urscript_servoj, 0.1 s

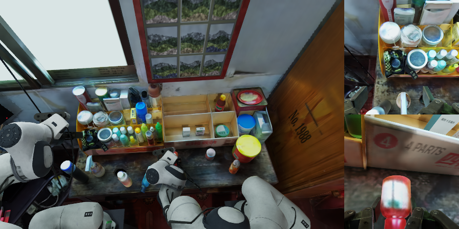R joints -49 -49 119 -139 18 153 55, 327 -28 45, 50 -31 -81, -3 -94 34, 49. L joints 5 -64 5 -163 1 124 7, 343 442 387, 45 -1 -89, 1 -100 1, 88. Camera -93 -8 1179, 55 -2 -83, -7 -100 -2
servoj([-0.8634, -0.8498, 2.0772, -2.4225, 0.3062, 2.6779, 0.9618]) # right
rq_move(112) # right
servoj([0.0836, -1.1237, 0.0895, -2.8437, 0.0194, 2.1695, 0.1245]) # left
rq_move(0) # left

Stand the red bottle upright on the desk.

servoj([-0.8662, -0.7095, 2.0256, -2.4258, 0.2158, 2.5232, 0.7664]) # right
rq_move(227) # right
